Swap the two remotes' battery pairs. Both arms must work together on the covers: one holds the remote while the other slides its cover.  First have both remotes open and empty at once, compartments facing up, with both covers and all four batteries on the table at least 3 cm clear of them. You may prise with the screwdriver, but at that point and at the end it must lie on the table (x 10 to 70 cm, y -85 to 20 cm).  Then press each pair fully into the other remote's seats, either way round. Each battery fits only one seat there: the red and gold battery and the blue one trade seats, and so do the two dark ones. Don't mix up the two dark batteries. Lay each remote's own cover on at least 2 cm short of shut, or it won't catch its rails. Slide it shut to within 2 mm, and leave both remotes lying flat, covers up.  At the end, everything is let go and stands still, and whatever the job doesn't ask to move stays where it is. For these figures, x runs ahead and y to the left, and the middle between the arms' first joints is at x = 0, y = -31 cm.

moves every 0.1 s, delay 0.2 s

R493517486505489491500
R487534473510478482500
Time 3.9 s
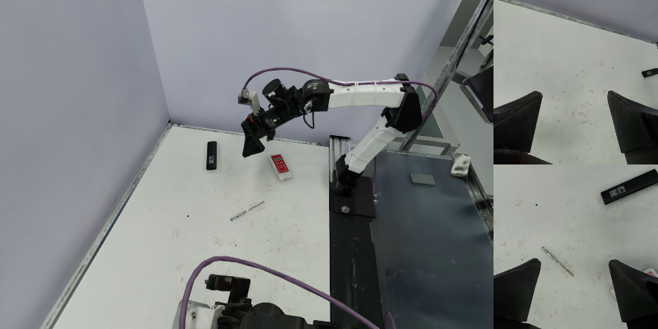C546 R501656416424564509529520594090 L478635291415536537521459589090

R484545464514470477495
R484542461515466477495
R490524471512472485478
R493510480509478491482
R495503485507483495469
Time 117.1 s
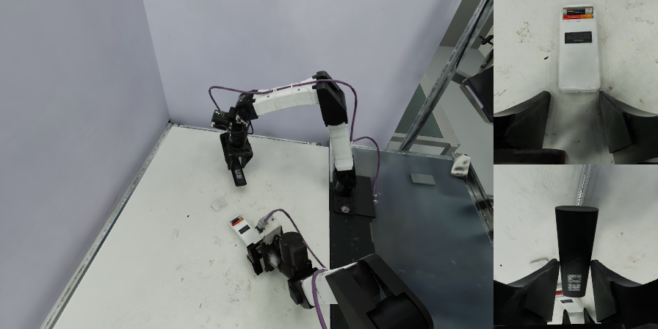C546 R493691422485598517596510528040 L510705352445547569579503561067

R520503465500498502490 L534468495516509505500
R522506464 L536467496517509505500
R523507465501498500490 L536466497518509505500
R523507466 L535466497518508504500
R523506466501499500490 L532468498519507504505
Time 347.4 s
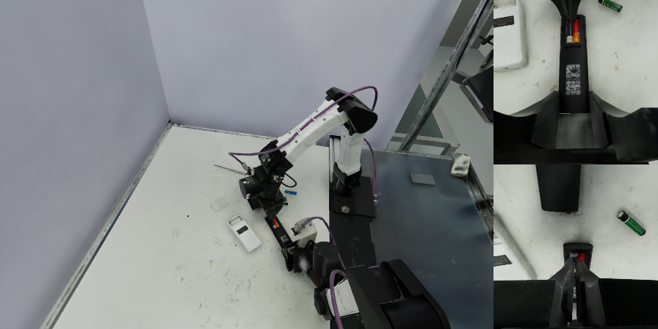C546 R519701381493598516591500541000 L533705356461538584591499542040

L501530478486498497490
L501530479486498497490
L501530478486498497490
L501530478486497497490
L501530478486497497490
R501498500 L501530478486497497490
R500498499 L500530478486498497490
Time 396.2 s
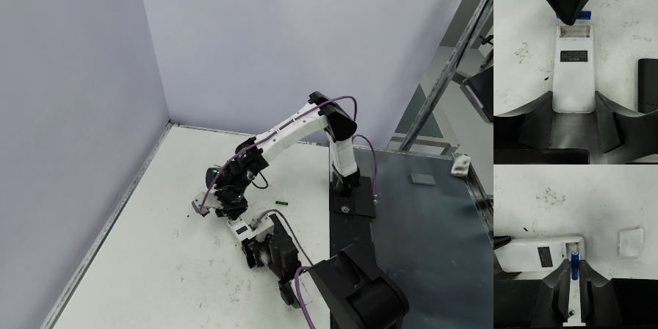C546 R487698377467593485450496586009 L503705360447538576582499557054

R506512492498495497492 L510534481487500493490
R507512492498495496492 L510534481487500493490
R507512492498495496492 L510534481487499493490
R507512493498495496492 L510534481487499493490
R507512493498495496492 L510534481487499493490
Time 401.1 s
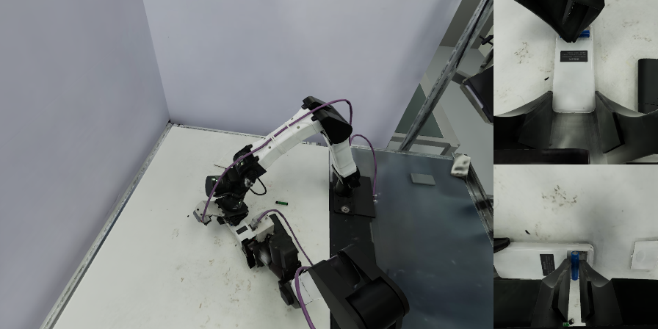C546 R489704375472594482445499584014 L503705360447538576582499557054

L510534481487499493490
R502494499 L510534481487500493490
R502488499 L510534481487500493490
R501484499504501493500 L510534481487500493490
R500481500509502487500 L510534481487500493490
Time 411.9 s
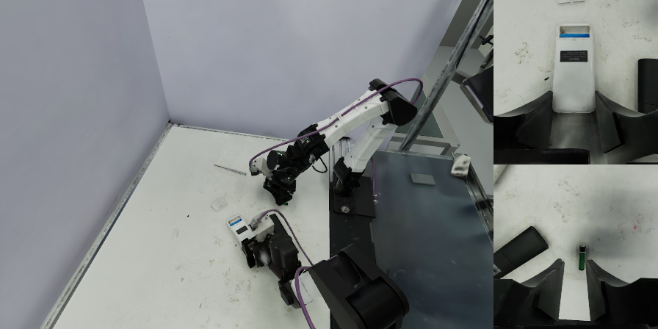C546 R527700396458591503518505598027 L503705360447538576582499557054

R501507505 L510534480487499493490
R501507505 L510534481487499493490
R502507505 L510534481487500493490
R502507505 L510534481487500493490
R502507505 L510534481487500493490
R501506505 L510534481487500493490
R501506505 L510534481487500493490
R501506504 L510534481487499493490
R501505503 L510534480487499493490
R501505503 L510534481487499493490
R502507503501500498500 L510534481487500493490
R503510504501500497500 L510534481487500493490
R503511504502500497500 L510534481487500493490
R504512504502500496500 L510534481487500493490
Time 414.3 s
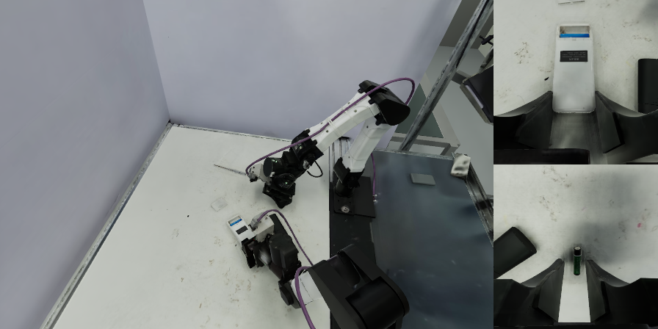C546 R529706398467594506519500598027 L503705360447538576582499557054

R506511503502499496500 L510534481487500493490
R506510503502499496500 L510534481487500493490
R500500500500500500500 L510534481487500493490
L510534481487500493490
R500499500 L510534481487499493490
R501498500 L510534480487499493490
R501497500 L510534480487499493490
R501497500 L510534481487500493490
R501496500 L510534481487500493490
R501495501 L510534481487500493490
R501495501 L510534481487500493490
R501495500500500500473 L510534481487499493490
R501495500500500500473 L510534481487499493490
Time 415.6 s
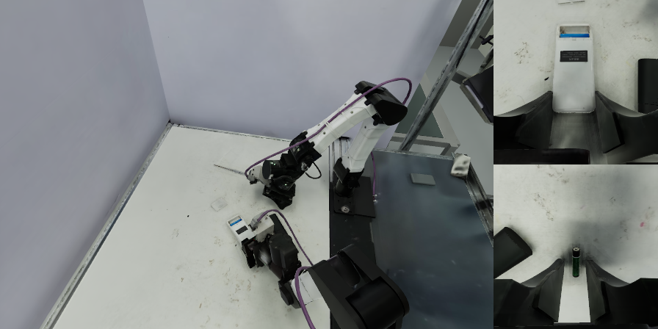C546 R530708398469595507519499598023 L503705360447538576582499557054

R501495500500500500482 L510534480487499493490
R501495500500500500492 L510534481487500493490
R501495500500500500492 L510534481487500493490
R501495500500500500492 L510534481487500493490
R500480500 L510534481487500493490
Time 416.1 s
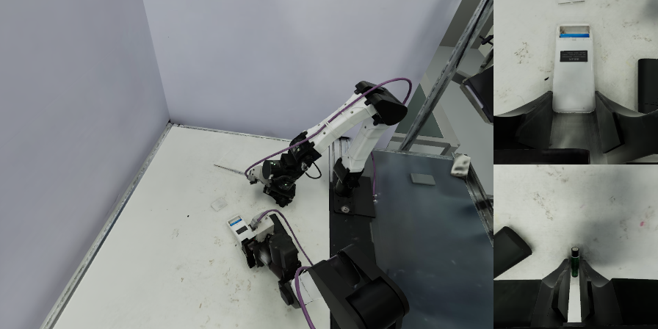C546 R530708398470595507519499598009 L503705360447538576582499557054

R500465500 L510534481487499493490
R493453497500497501492 L510534481487499493490
R487449494500494502492 L510534481487499493490
R473466486500484500492 L510534481487500493490
R461482479501474498492 L510534481487500493490
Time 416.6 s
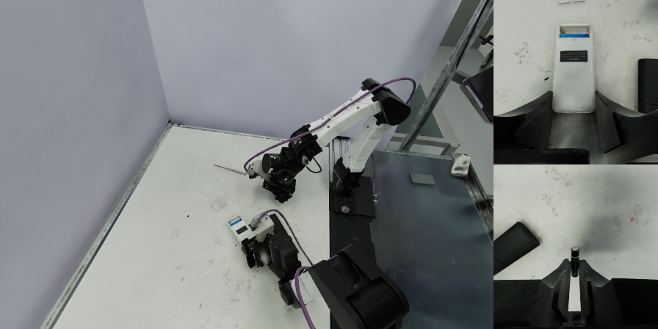C546 R527697397467594506519500598009 L503705360447538576582499557054

R450496470501465497492 L510534481487500493490
R444501464500460498492 L510534481487500493490
R440498461499458501492 L510534481487499493490
R435494460497457503492 L510534481487499493490
R436497461497458504492 L510534481487499493490
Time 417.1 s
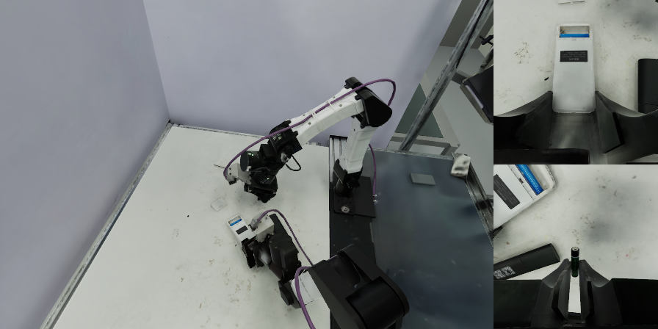C546 R509693390469595499488497599009 L503705360447538576582499557054

R442503463497460503492 L510534481487500493490
R466517472498470501492 L510534481487500493490
R484526480498479500492 L510534481487500493490
R498521487497486499492 L510534481487500493490
R499513489497491500492 L510534481487499493490
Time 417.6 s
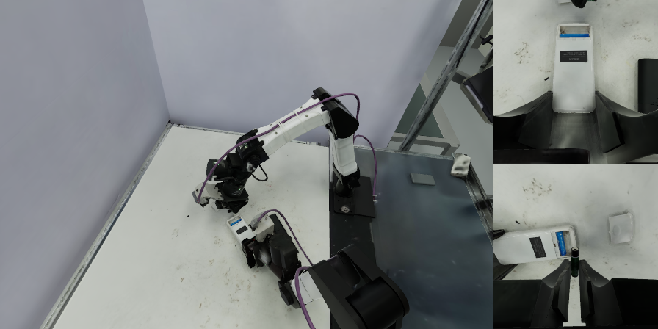C546 R488696381469594487454497588009 L503705360447538576582499557054

R500508490497493500492 L510534480487499493490
R501508491497495500492 L510534481487499493490
R502508491497495499492 L510534481487500493490
R503508491497495499492 L510534481487500493490
R503508491497495499492 L510534481487500493490
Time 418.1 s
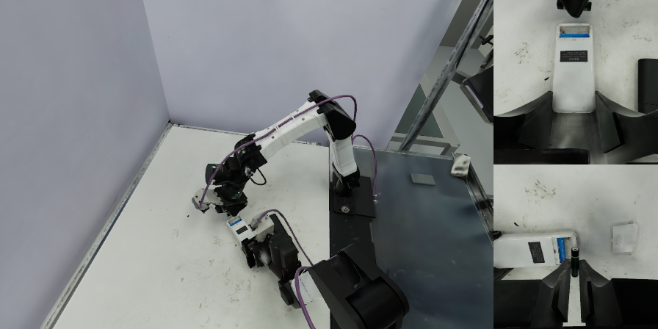C546 R487698381468594486450496587009 L503705360447538576582499557054

R503508491497495499492 L510534481487500493490
R503507491497495498492 L510534481487499493490
R503507491497496498492 L510534480487499493490
R503507491497496498492 L510534481487499493490
R503507491497496498492 L510534481487500493490
R503507491497496498492 L510534481487500493490
R503507491497496498492 L510534481487500493490
R503506492497496499492 L510534481487500493490
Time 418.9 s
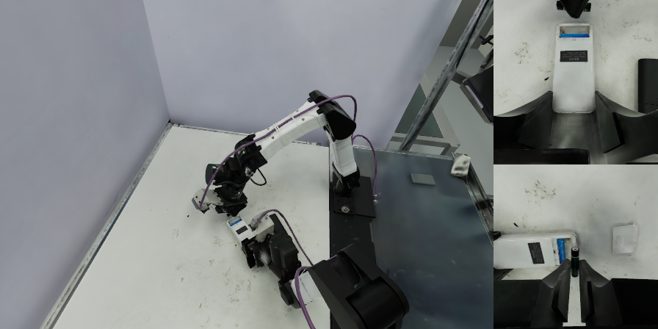C546 R488698380469594485449497586009 L503705360447538576582499557054

R502504494498497499492 L510534481487499493490
R501502497 L510534480487499493490
R500501499 L510534480487499493490
R500501499 L510534481487500493490
L510534481487500493490
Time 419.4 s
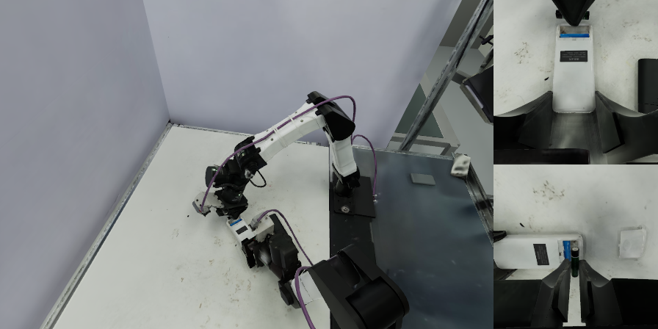C546 R488699379470594482447499585009 L503705360447538576582499557054

R501504500 L510534481487500493490
R502507500500499499492 L510534481487500493490
R502507500 L510534481487499493490
R503510500501499498492 L510534481487499493490
R503510500501499497492 L510534481487499493490
R503510500 L510534481487500493490
R503510501 L510534481487500493490
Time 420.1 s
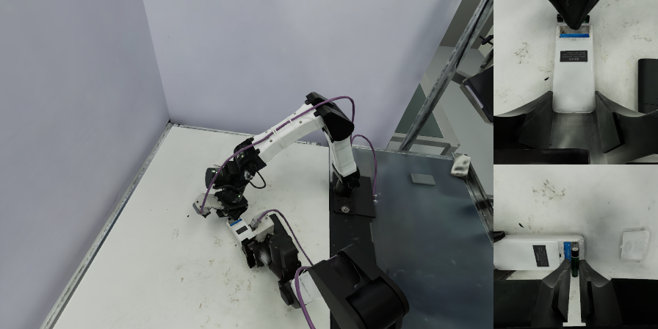C546 R489702379472594482447500585009 L503705360447538576582499557054

R503509501500499498492 L510534481487500493490
R503507500 L510534481487500493490
R503509501501499497492 L510534481487499493490
R503511501501500497492 L510534481487499493490
R503510501 L510534481487499493490
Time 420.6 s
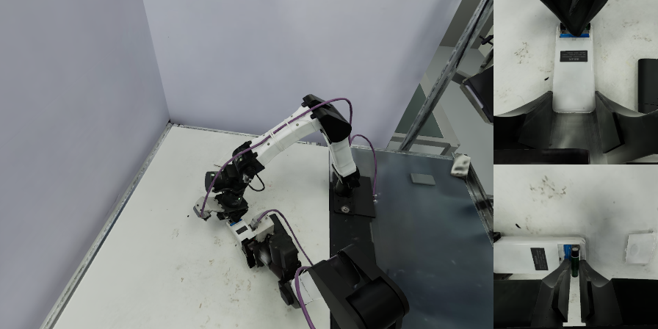C546 R489704379474595483446501584009 L503705360447538576582499557054

R500500500500500500492 L510534481487500493490
L510534481487500493490
L510534481487500493490
L510534481487500493490
R499501500 L510534481487499493490
L510534481487499493490
L510534481487499493490
L510534481487500493490
L510534481487500493490
L510534481487500493490
L510534481487500493490
L510534481487499493490
L510534481487499493490
L510534481487499493490
R498500499 L510534481487500493490
R497500499 L510534481487500493490
R498500499 L510534481487500493490
L510534481487500493490
L510534481487499493490
L510534481487499493490
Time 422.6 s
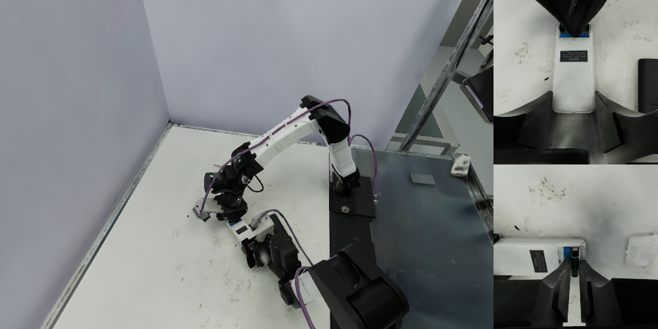C546 R489704378474595483446501584009 L503705360447538576582499557054

L510534480487499493490
L510534481487500493490
L510534481487500493490
L510534481487500493490
R500500500500500500514 L510534481487500493490
L510534481487499493490
R500500500500500500514 L510534481487499493490
R502501500 L510534481487499493490
R503501500 L510534481487500493490
R503501500 L510534481487500493490
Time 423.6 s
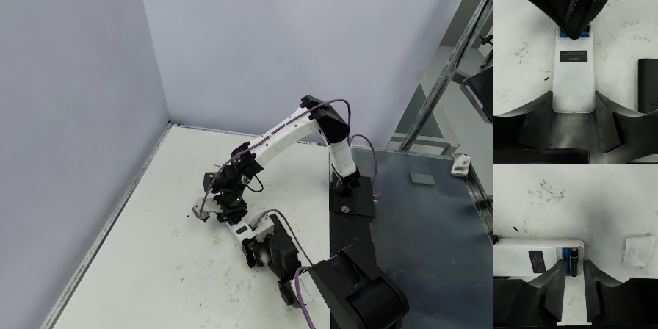C546 R488704379474595483446500584022 L503705360447538576582499557054

R503495500 L510534481487500493490
R503489500 L510534481487500493490
R501484499504501494500 L510534481487499493490
R498480497508501490500 L510534481487499493490
R499482498508501491478 L510534480487499493490
R507489504507501492478 L510534481487500493490
R517495511506502493486 L510534481487500493490
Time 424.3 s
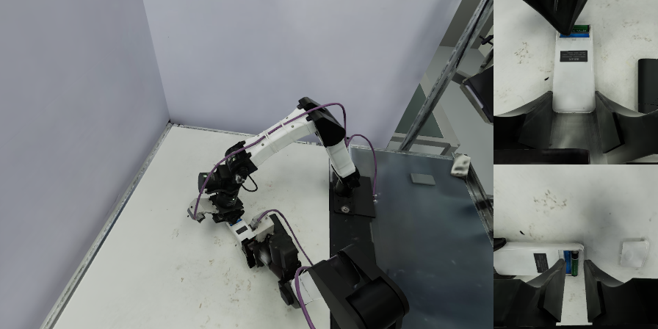C546 R483700375477596484444501583015 L503705360447538576582499557054

R513495513505503495500 L510534481487500493490
R507495511504503498500 L510534481487500493490
R504494510504503499500 L510534481487499493490
R503494509504503500500 L510534480487499493490
R503494509504503500500 L510534480487499493490
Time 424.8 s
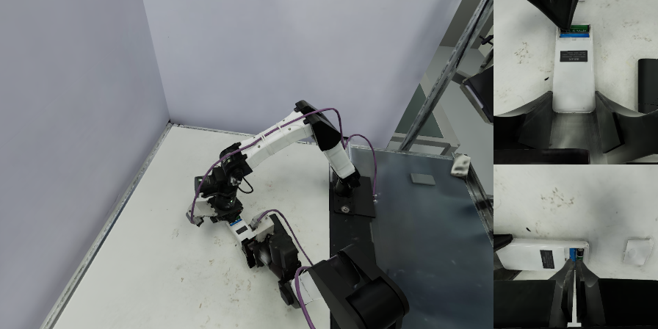C546 R487700375483597486444502583000 L503705360447538576582499557054

R503494508503503500500 L510534481487500493490
R503494508503503500500 L510534481487500493490
R503494508503503500500 L510534481487500493490
R503494508503502500500 L510534481487500493490
R503494508503502500500 L510534481487499493490
R503494508503502500500 L510534480487499493490
R503494508503502500500 L510534480487499493490
R503494508503502500500 L510534481487500493490
R503494507503502500500 L510534481487500493490
R502494506 L510534481487500493490
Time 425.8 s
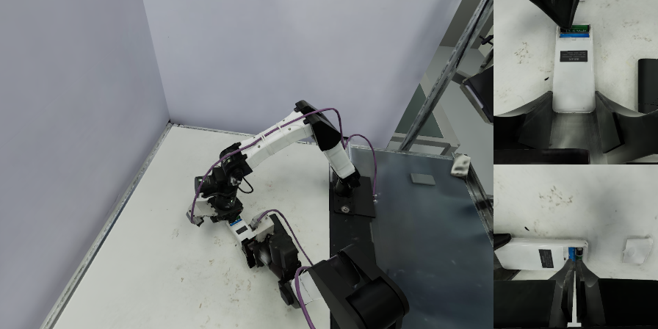C546 R487700376483598488444501583000 L503705360447538576582499557054

R501494504 L510534481487500493490
R500494503 L510534481487499493490
R499494502 L510534481487499493490
R499494501 L510534480487499493490
R499494500 L510534481487500493490
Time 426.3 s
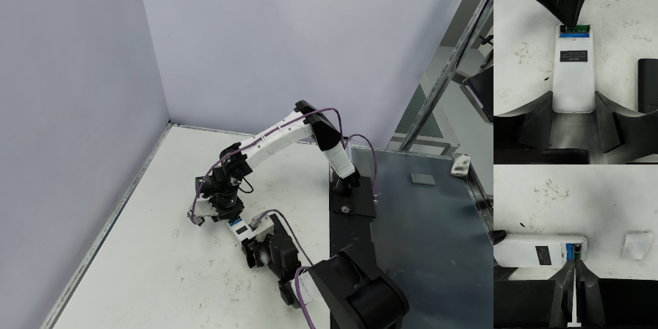C546 R488700377484598490445499584000 L503705360447538576582499557054

R499494500 L510534481487500493490
R498494500 L510534481487500493490
R498494500 L510534481487500493490
R498494500 L510534481487499493490
R498494500 L510534480487499493490
R498494500 L510534480487499493490
R498494500 L510534481487500493490
R498494499 L510534481487500493490
R499497499 L510534481487500493490
R500500499500500500500 L510534481487500493490
R500502500 L510534481487499493490
R500505500500501499500 L510534481487499493490
R501508501500501498500 L510534481487499493490
R501509500 L510534481487500493490
R502512500501500497500 L510534481487500493490
R503515500501500496500 L510534481487500493490
R503517501501500496500 L510534481487500493490
R503519501501500495500 L510534481487499493490
R504521501501500495500 L510534481487499493490
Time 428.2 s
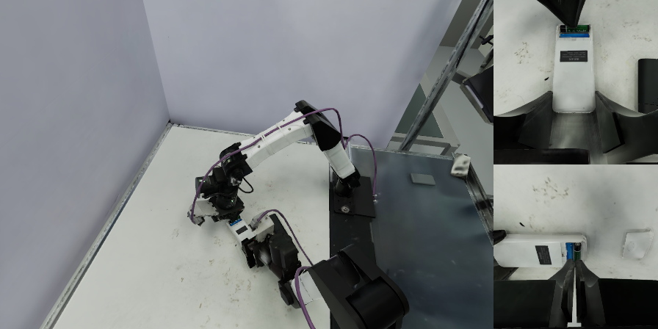C546 R488701377485598491446500584000 L503705360447538576582499557054

R504520501501500495500 L510534481487499493490
R504520501501500495500 L510534481487500493490
R504521501502500494500 L510534481487500493490
R504521501502500494500 L510534481487500493490
R504520501501500495500 L510534481487500493490
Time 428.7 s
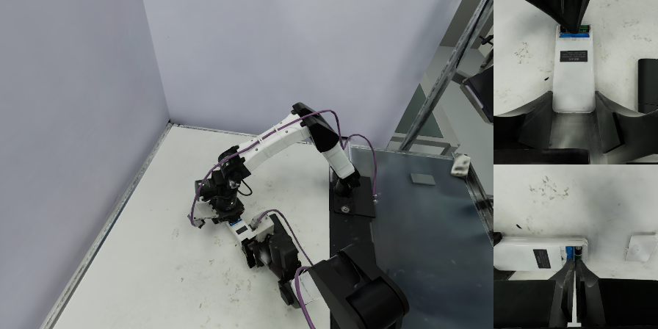C546 R489703378487599491446500584000 L503705360447538576582499557054

R500500500500500500500 L510534481487499493490
R500500500 L510534480487499493490
L510534480487499493490
L510534481487500493490
R505512502501500497500 L510534481487500493490
R510521503502500494500 L510534481487500493490
R513529504502500492500 L510534481487500493490
R513529503502500492500 L510534481487499493490
R515534504503500491500 L510534481487499493490
R517538505503500489500 L510534480487499493490
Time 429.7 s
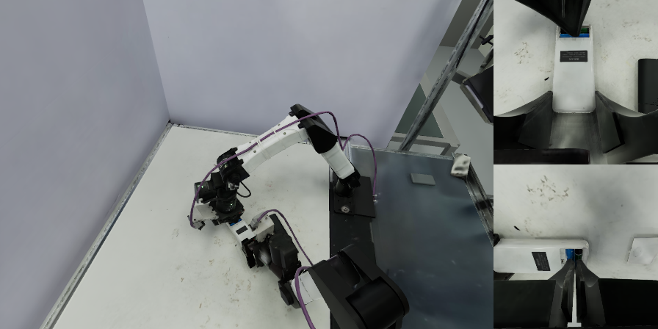C546 R489705378489599492446501584000 L503705360447538576582499557054

R519542505503500488500 L510534481487500493490
R520544506503500488500 L510534481487500493490
R522547506504500487500 L510534481487500493490
R523549506504500486500 L510534481487500493490
R524552506504500486500 L510534481487499493490
R525555507504500485500 L510534480487499493490
R526556507504500485500 L510534481487499493490
R525556507504500485500 L510534481487500493490
R526555507504500485500 L510534481487500493490
R526555507504500485500 L510534481487500493490
R526556507504500485500 L510534481487500493490
R526556507504500485500 L510534481487499493490
R526556507504500485500 L510534481487499493490
R526555507504500485500 L510534480487499493490
R526555507504500485500 L510534481487500493490
R525555507504500485500 L510534481487500493490
R525555507504500485500 L510534481487500493490
R515530504502500491500 L510534481487500493490
R504505501501500498500 L510534481487499493490
R501490501500501500514 L510534481487499493490
R498476501500502501505 L510534480487499493490
R494473506500512503509 L510534481487500493490
R489472512500523507500 L510534481487500493490
R486481519500534509517 L510534481487500493490
R484487525500542510512 L510534481487500493490
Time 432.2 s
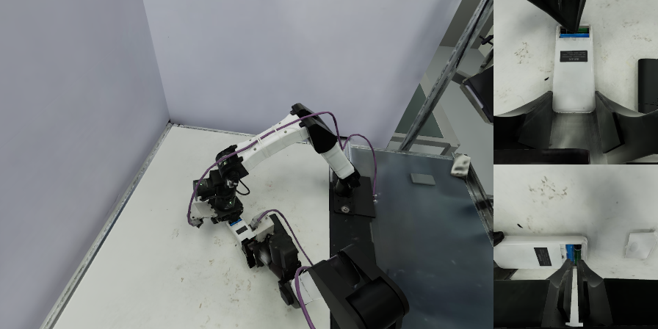C546 R488700378486599493451500587009 L503705360447538576582499557054

R481493527500546511520 L510534481487499493490
R481499526500548512512 L510534480487499493490
R481501525500549512520 L510534480487499493490
R479501524501550513512 L510534481487500493490
R477499525501550514519 L510534481487500493490
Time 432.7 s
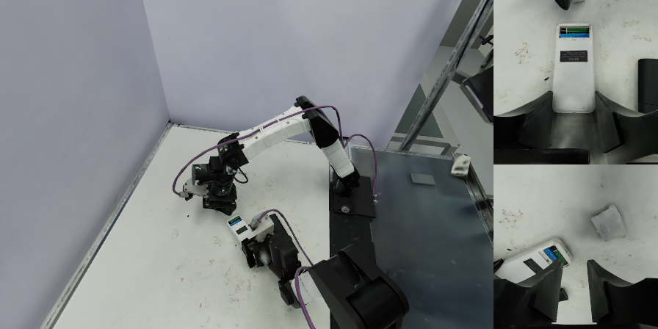C546 R482698387475597506506496600038 L503705360447538576582499557054

R477499527501551515512 L511534481487500493490
R477500528501551515519 L510534481487500493490
R477502529502551514512 L510534481487499493490
R480509525502542512512 L510534481487499493490
R483517520502533510505 L510534481487499493490
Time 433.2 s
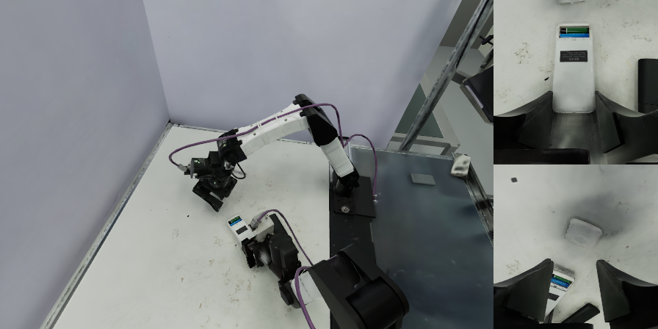C546 R476697394470593523559500580064 L503705360447538576582499557054

R488519514502522506500 L510534481487500493490
R492519510502513503500 L510534481487500493490
R496518509503508500500 L510534481487500493490
R497516508503504500500 L510534481487500493490
R498516508503503499500 L510534480487499493490
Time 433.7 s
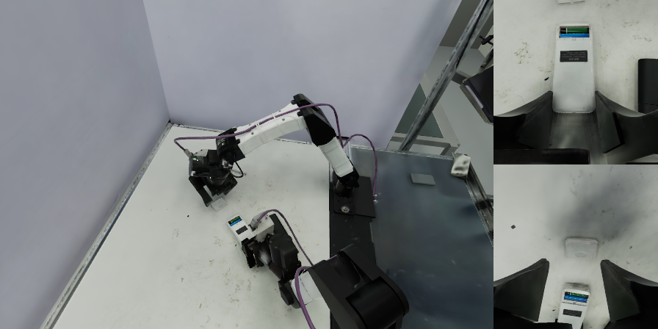C546 R473697396469590529575505566067 L503705360447538576582499557054

R498515508503502499500 L510534480487499493490
R499515508503502498500 L510534480487499493490
R499515508503502498500 L510534481487500493490
R499515508503502498500 L510534481487500493490
R499515508503502498500 L510534481487500493490
R499515508503502498500 L510534481487500493490
R499513507503502499500 L510534481487499493490
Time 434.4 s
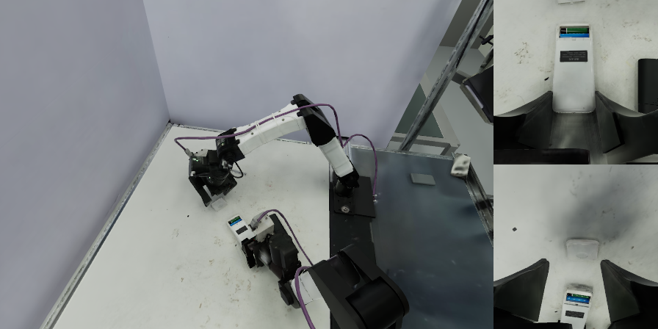C546 R473699397469590530576505565067 L503705360447538576582499557054

R499508505 L510534481487499493490
R499502502 L510534480487499493490
L510534481487500493490
L510534481487500493490
L510534481487500493490
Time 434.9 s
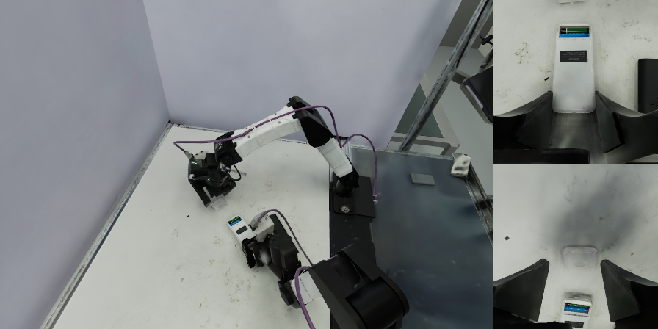C546 R472701398470590532577503564067 L503705360447538576582499557054

R502501500 L510534481487500493490
R502501500 L510534481487499493490
R502501500 L510534480487499493490
L510534481487499493490
L510534481487500493490
L510534481487500493490
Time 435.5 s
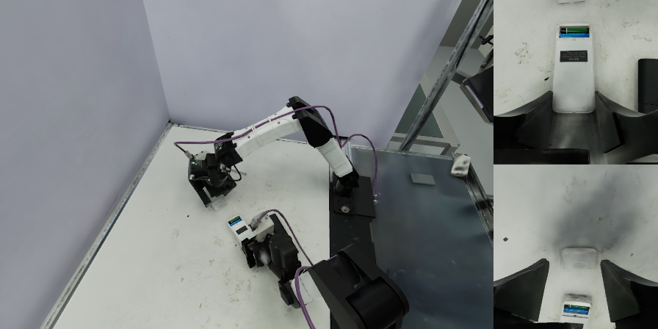C546 R472702399470590532577503564067 L503705360447538576582499557054

R500502501500499499500 L510534481487500493490
R499504503500498499500 L510534481487500493490
R499504504 L510534481487499493490
R498506505500497498500 L510534480487499493490
R498508506501496497500 L510534480487499493490
R498509505501496497500 L510534481487500493490
R498510503500496497500 L510534481487500493490
R498510501500497497500 L510534481487500493490
R498507500500497498500 L510534481487500493490
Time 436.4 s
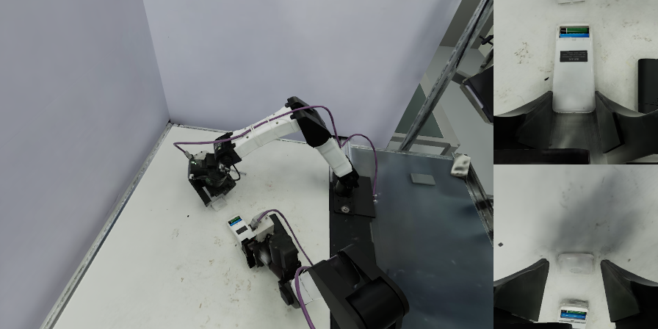C546 R472704401471590533576501565067 L503705360447538576582499557054

R499509500500498497500 L510534481487499493490
R499508499500498497500 L510534480487499493490
R499507499499498498500 L510534480487499493490
R499507499499498498500 L510534481487500493490
R499507499499498498500 L510534481487500493490
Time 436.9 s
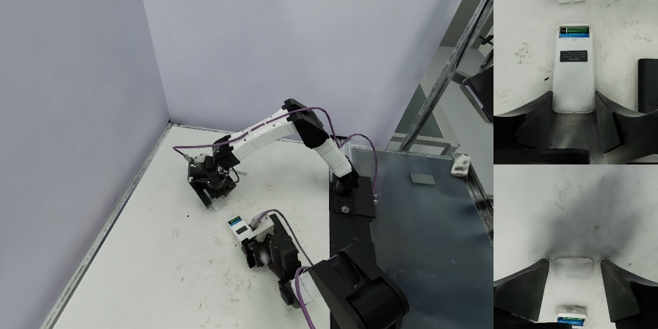C546 R473707401474591533576498565067 L503705360447538576582499557054

R500500500500500500500 L510534481487500493490
L510534481487500493490
R500499500 L510534480487499493490
R501498500 L510534481487499493490
R501498500 L510534480487499493490
R501496500 L510534481487500493490
R501496500 L510534481487500493490
R501496500 L510534481487500493490
R500496501 L510534481487500493490
R500497502 L510534480487499493490
R500497501 L510534480487499493490
R500497501 L510534481487499493490
R500497501 L510534481487500493490
R500497501 L510534481487500493490
R500497501 L510534481487500493490
R500497501 L510534481487500493490
R500497501 L510534481487499493490
R500497501 L510534480487499493490
R500497501 L510534480487499493490
R500497501 L510534481487500493490
R500497501 L510534481487500493490
R500497501 L510534481487500493490
R500497501 L510534481487500493490
R500497501 L510534481487499493490
R499497500 L510534480487499493490
R499497499 L510534480487499493490
R498497499 L510534481487500493490
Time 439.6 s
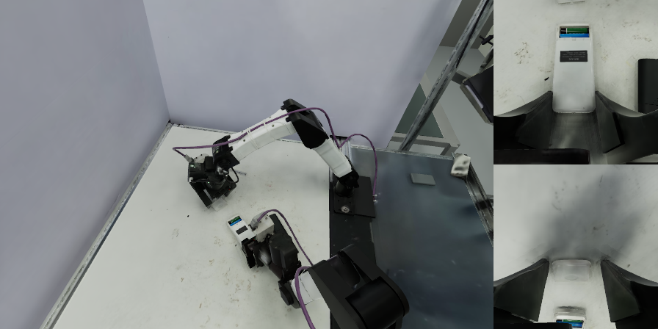C546 R473707402475591533576497565067 L503705360447538576582499557054

R497498498 L510534481487500493490
R497498498 L510534481487500493490
R497497498 L510534481487500493490
R497497498 L510534481487499493490
R497498498 L510534480487499493490
R497497498 L510534481487499493490
R497497498 L510534481487500493490
R497497498 L510534481487500493490
R496498498 L510534481487500493490
R496499499 L510534481487500493490
R496498499 L510534481487499493490
R496499499 L510534480487499493490
R496499499 L510534480487499493490
R496499498 L510534481487500493490
R496499498 L510534481487500493490
R496499498 L510534481487500493490
R496499498 L510534481487500493490
R496499498 L510534481487499493490
R496499498 L510534480487499493490
R496499498 L510534480487499493490
R496499498 L510534481487500493490
R496499498 L510534481487500493490
R496499498 L510534481487500493490
R497500498 L510534481487500493490
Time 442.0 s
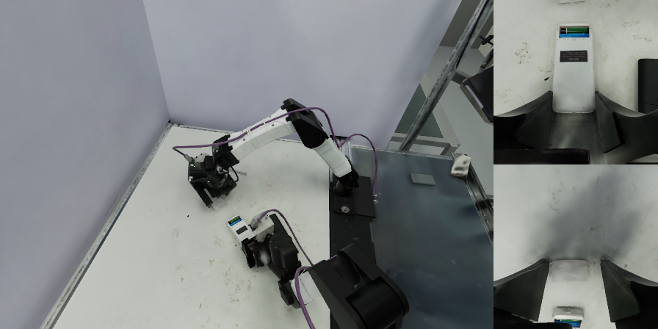C546 R473707402475591534576497565067 L503705360447538576582499557054

R497500498 L510534481487499493490
R499501498 L510534480487499493490
R499501498 L510534480487499493490
R499501498 L510534481487500493490
R499501498 L510534481487500493490
R499501498 L510534481487500493490
R499501498 L510534481487500493490
R499501498 L510534480487499493490
R499501498 L510534480487499493490
R499501499 L510534480487499493490
L510534481487500493490
L510534481487500493490
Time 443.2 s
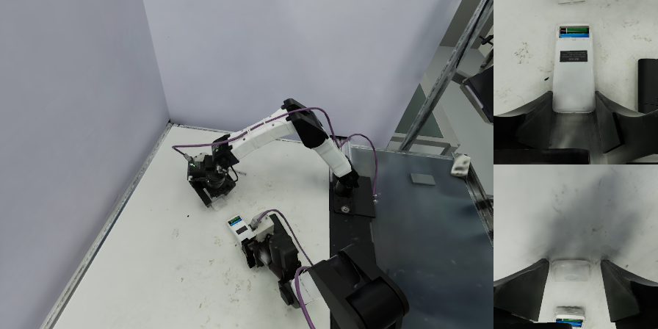C546 R472706402474591533576498565067 L503705360447538576582499557054

R500504500 L510534481487500493490
R500505500 L510534481487500493490
R500505500 L510534481487499493490
R502506500 L510534480487499493490
R502506500 L510534480487499493490
R503506500 L510534481487500493490
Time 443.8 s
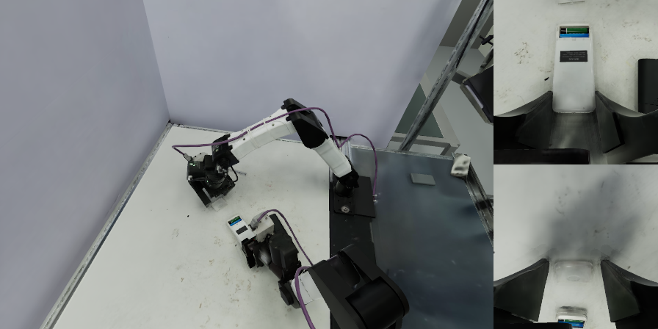C546 R471706402473590533576499565067 L503705360447538576582499557054

R503506500 L510534481487500493490
R504506500 L510534481487500493490
R504506500 L510534481487499493490
R504506500 L510534481487499493490
R504506500 L510534480487499493490
R504506500 L510534481487500493490
R504506500 L510534481487500493490
R504506500 L510534481487500493490
R504506500 L510534481487500493490
R504506500 L510534481487499493490
R504506500 L510534480487499493490
R503505500 L510534480487499493490
R502504500 L510534481487500493490
R501503500 L510534481487500493490
